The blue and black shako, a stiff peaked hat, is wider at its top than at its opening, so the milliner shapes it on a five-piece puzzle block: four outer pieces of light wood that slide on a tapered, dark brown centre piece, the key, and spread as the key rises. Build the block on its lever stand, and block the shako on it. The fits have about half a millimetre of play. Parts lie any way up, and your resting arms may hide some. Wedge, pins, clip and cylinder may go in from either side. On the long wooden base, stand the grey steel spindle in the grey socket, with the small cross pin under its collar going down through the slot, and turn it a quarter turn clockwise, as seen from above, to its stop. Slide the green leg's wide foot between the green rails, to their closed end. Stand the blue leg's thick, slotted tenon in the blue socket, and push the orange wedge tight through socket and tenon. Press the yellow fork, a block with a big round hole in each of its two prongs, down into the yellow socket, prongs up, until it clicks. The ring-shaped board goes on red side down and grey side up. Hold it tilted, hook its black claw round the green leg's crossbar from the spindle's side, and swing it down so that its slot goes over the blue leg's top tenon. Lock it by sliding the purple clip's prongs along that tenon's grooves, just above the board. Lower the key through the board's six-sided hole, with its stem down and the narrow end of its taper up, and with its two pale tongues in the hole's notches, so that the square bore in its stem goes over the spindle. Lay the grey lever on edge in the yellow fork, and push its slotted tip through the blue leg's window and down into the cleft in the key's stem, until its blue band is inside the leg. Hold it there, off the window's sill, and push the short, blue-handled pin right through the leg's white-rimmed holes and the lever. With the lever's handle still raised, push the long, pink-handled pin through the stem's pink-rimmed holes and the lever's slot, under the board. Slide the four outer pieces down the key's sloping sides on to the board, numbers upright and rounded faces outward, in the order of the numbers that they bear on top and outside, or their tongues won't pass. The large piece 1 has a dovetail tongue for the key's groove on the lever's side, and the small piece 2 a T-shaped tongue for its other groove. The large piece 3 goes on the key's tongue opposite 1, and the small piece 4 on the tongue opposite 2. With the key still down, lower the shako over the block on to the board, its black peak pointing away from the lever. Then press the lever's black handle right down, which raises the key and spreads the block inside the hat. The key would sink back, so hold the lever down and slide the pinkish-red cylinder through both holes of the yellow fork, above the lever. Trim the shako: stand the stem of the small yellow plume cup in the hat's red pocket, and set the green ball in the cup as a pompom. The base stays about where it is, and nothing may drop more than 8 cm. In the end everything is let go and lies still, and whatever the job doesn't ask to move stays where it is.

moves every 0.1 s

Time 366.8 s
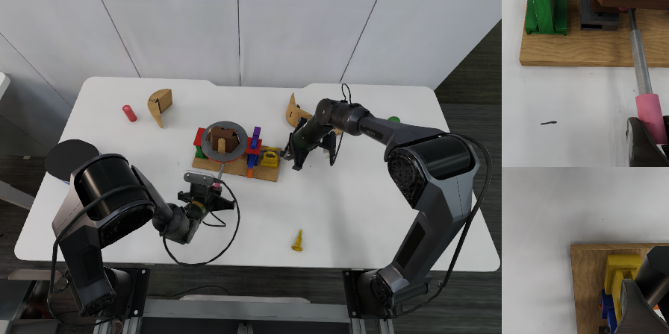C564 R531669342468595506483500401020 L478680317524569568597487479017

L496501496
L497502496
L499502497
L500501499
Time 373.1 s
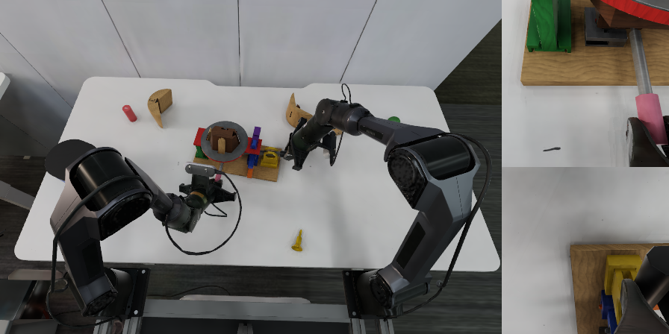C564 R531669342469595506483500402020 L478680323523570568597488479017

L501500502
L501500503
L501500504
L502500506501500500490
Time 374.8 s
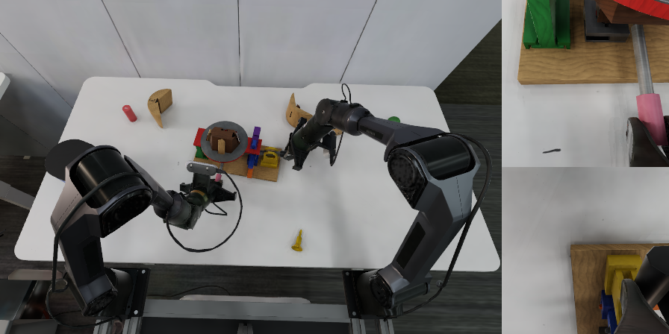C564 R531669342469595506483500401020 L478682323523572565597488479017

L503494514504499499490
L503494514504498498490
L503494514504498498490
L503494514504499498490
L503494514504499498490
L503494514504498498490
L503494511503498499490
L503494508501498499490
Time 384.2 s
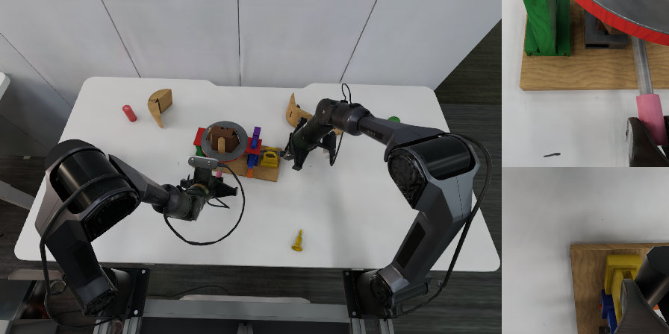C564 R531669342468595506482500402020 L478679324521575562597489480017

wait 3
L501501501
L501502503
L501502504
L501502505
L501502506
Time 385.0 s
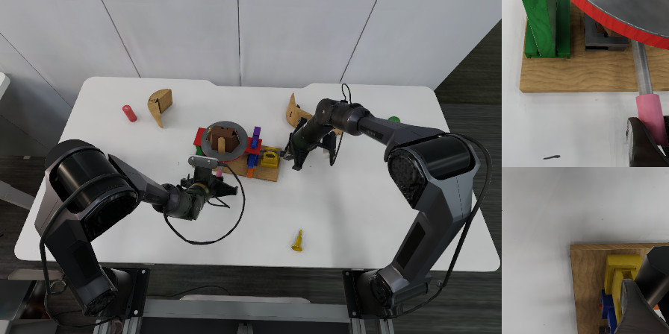C564 R531669342468595506482500402020 L479679325521575562597489480017

L502503507
L502503507
L501502506
L501502505
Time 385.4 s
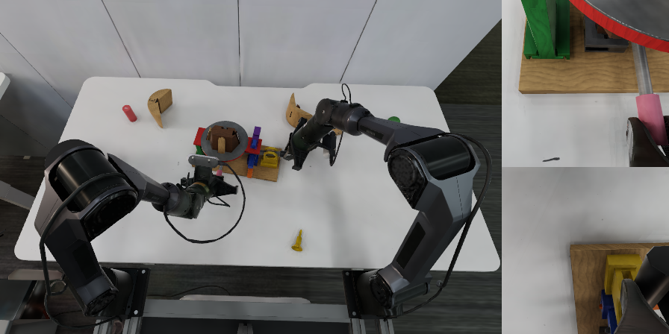C564 R531669342468595506482500402020 L479679325522576562597488480017

L501503505
L501503505
L501502505
L501503505
L501503505
L501503505
L501503504
L501502505
L501502505
L501503504
L501503504
L501503504
L501503503
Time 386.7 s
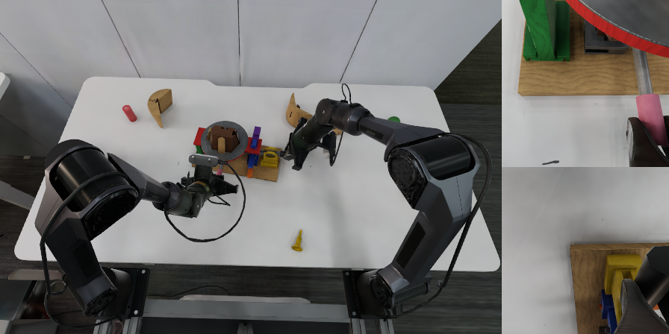C564 R531669342468595506482500402020 L479679326522576562597488480017

L500502503
L500503503
L500503503
L500502503
L501502503
L500503503
L500503503
L500502503
L500502503
R500500499500500500514 L500503503500500500514
R500500500500500500511 L500503503500500500511
R500500500500500500509 L500503503500500501508
R500500499499503500500 L492519485492500504500
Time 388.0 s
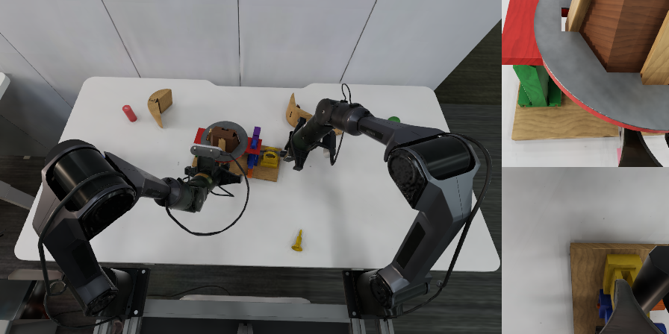C564 R531669342468595506486501401030 L482672333525567570597486479027

R500500500499504500500 L489527477488500505500
R500500499499503500500 L489525478489500504500
L491521483491499503500
L495513490494499502500
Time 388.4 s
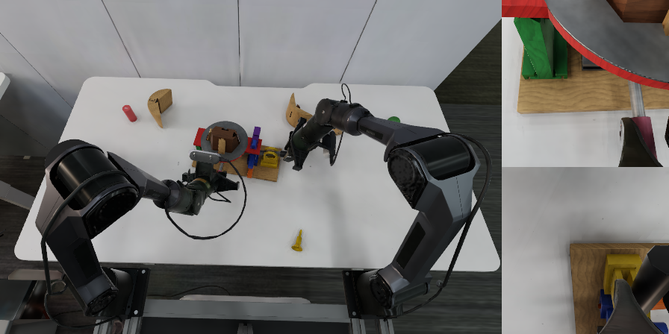C564 R531669342468595506484501401030 L480678328522573564597489479027

L498506496
hold
hold
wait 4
R504488500 L500493496
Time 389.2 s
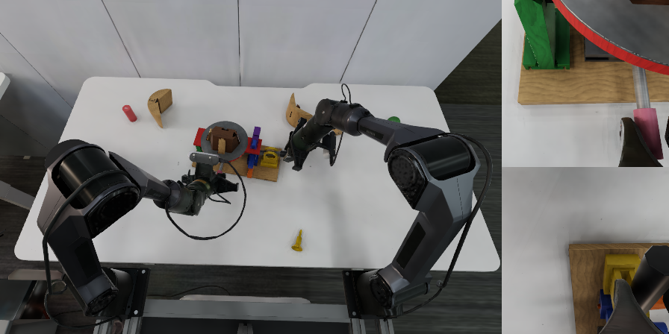C564 R531669341468595506483500401030 L479679328521575563597489480027

R508477500501501500500 L499486491
R513470501501502501500 L498483487
R517468501501503501500 L498481485
R527474511502506505500 L498485487
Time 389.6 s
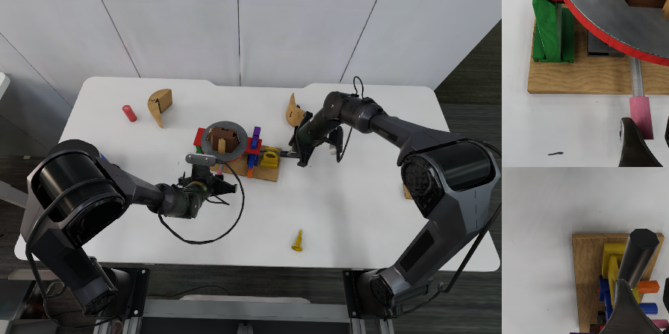C564 R534660341467594508481502402030 L478675324521575563598488482027

R534481519504509508500 L499488490
R527489518504507508500 L500492493
R522493524507505511517 L502494496
R519497531509505515517 L503495497
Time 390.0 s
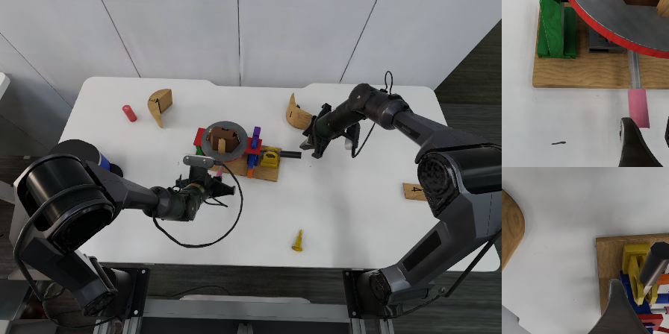C564 R543656347459590515473504404043 L477674323520575563598488482027

R514498527508504513509 L503495498
R516502532507506511500 L503495498
R517504536507508511500 L503496499
R516504537507508511500 L502497499
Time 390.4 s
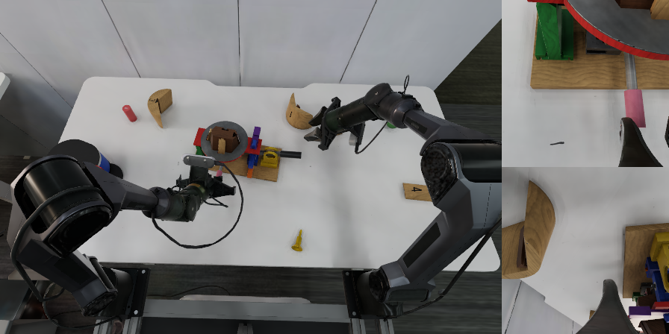C564 R547656356449582525466507406047 L477673322521575563598488481027

R518504539507509510500 L501498499
R517504537506510509500
R516504533505510508500
R512503524504507506500
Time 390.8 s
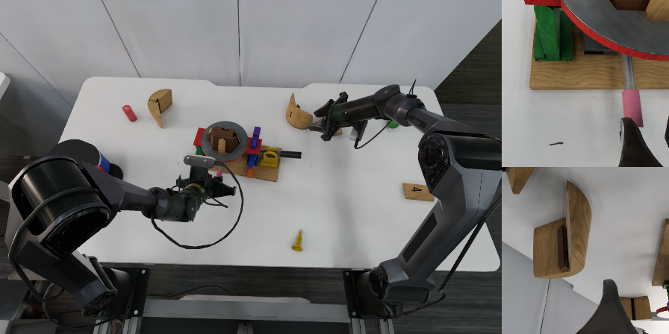C564 R551658366444576534456508411047 L478672322522575563597488480027

R511504520503506504500
R510506518502506503500
R509507518501506503500
R509506516501505503500
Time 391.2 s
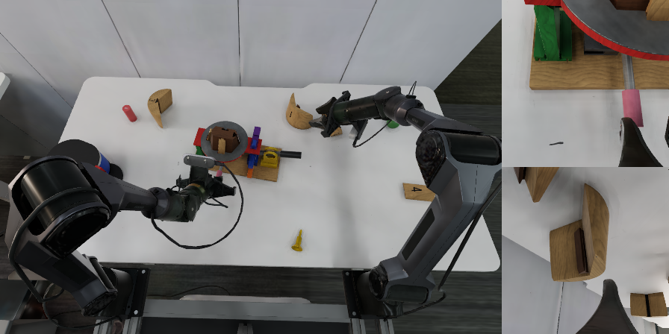C564 R553660371444573538451507413047 L478672322522575563597488480027

R509505515501505503500
R507504511501504502500
R506503512501503502500
R506502513502503502500
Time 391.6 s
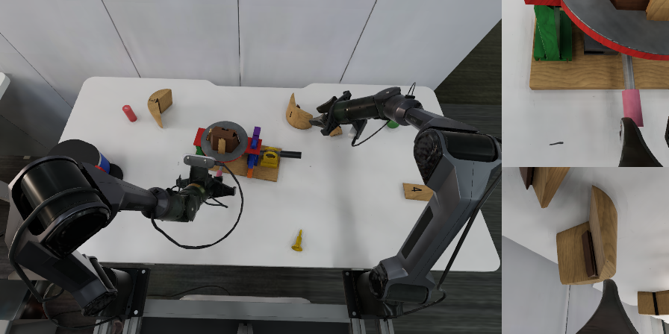C564 R554661373443572540448506415047 L478672322522575563597488480027

R506502514502504502500
R505502511501504501500
R505501509501503501500
R505501507
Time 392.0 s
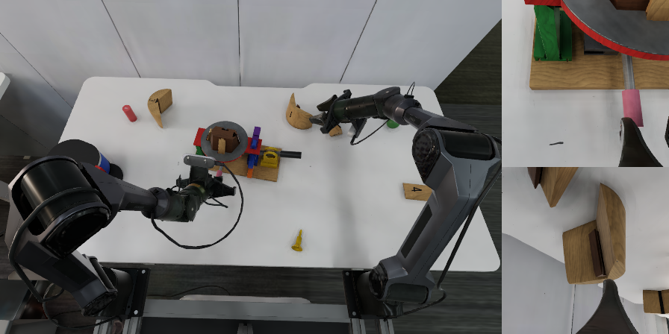C564 R554661375444571541447506416047 L478672322522575563597488480027

R504501506
R504501506
R504501505
R504501504
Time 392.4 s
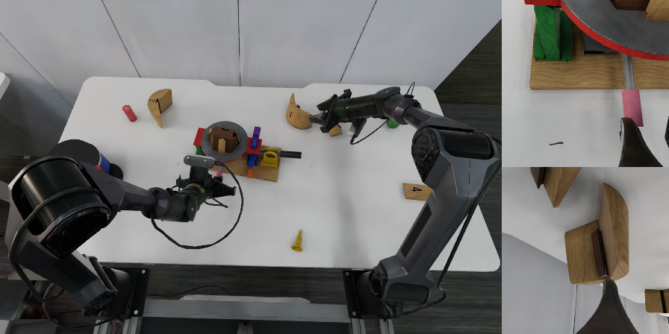C564 R555661376444571542446506416047 L478672322522575563597488480027

R503501503
R502500502
hold
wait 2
R494509503
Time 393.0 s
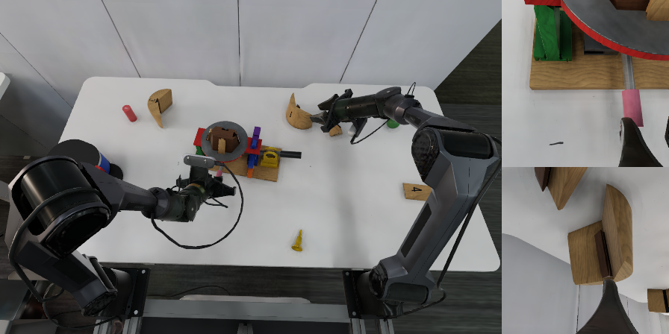C564 R555662376444571543445506417047 L478672322522575563597488480027

R489518507499499500500
R485522510
R482521510
R484513506
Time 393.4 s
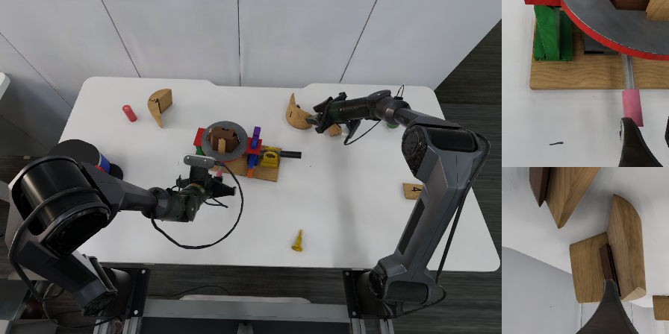C564 R553668379444571542444505417047 L478672322522575563597488480027

R485509506
R487507506
R487508506
R489506503
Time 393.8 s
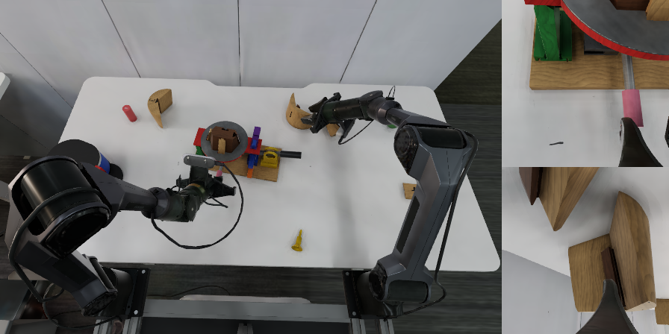C564 R550671382444571542444505417047 L478672322522575563597488480027

R490505502501499500500
R490504502
R490504503
R489504503
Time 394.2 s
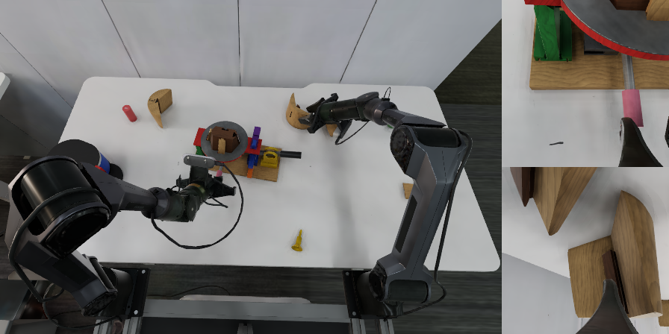C564 R549673383444571543444506417047 L478672322522575563597488480027

R489503504
R491502503
R493501501
R494501499501498500460
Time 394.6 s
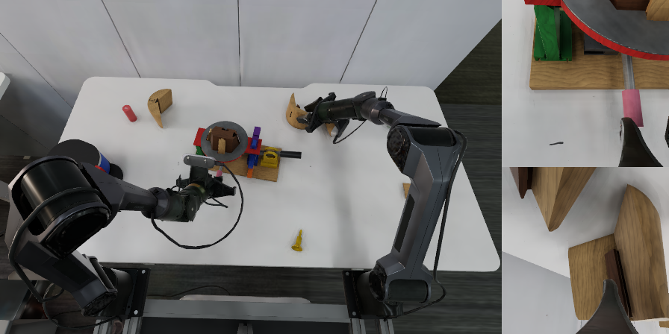C564 R547674384444571543444506417040 L478672322522575563597488480027

R495500498501498500460
R495500498500499500467
R495501498500499499478
R496501498500499499478
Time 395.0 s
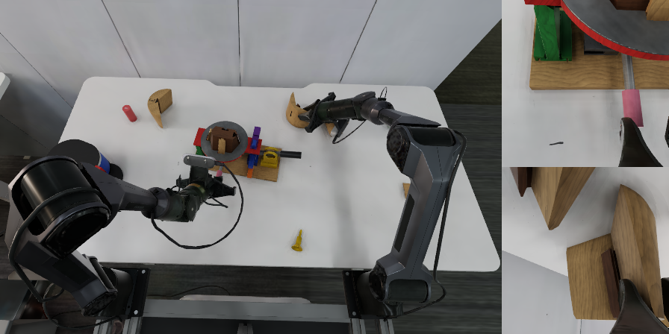C564 R547674384444571543444507417023 L478672322522575563597488480027

R496501498500499500478
R497500498
R497501498
R497501498
R498500498
R498500498
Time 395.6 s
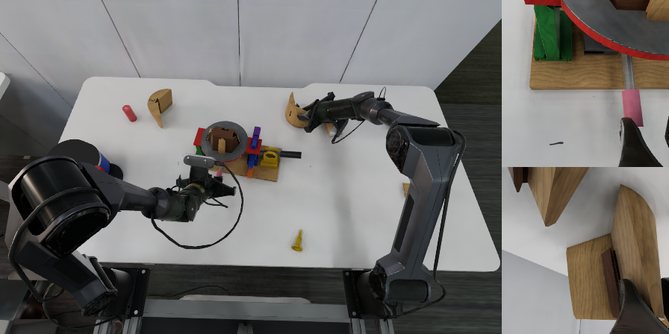C564 R547673384444571543445507417023 L478672322522575563597488480027

R499501498
R499501498
R499500498
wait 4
R500491500
R501482500501500500490
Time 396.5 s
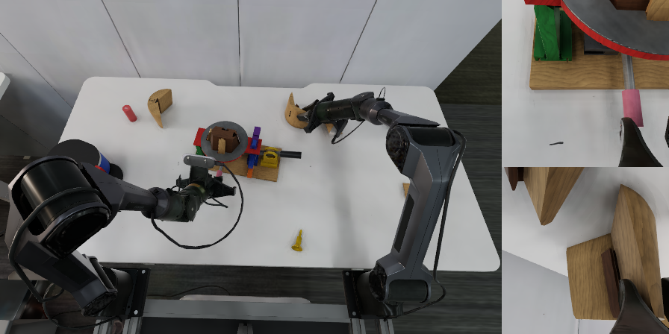C564 R546673383444571543445507417023 L478672322522575563597488480027

R500468502503499500490
R500454506505499500490
R497440515513499500490
R495431523519498500490
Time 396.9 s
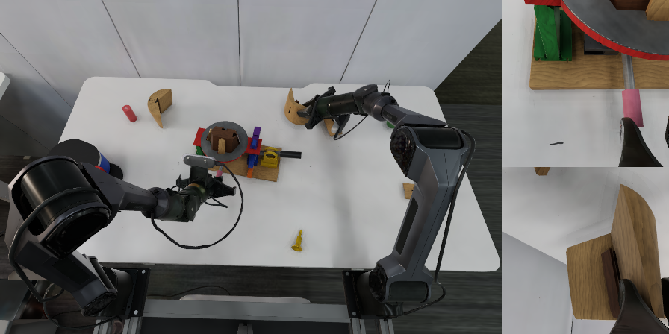C564 R544664383443570543448509415023 L478672322522575563597488480027

R496425526525497498490
R497421527528498496490
R502421525529500493490
R506424524529502491490
